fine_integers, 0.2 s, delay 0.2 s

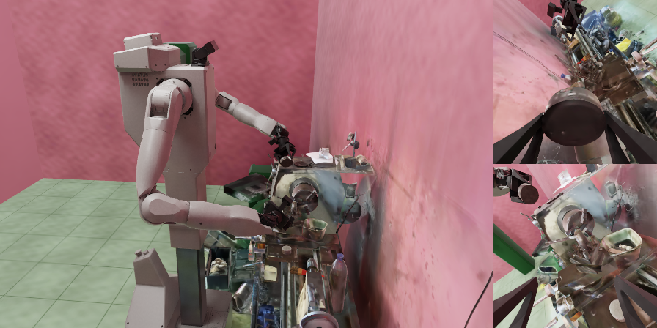R 477 -135 252, 28 94 -19, 81 -34 -47, 88. L 481 242 365, 17 -87 -46, -72 21 -66, 65. Base. Head 5 60. Camera 499 -1634 1024, -11 93 -34, 99 12 0
47658,-13499,25156,-17312,-7101,-9700,8837,48147,24227,36511,11020,-22165,14431,6546,0,0,0,891,10492

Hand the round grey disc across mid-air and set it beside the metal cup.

45745,-5331,29736,-14128,-4579,-9643,8944,45789,15315,35534,9146,-19406,17697,2419,-9,2,1,890,10510
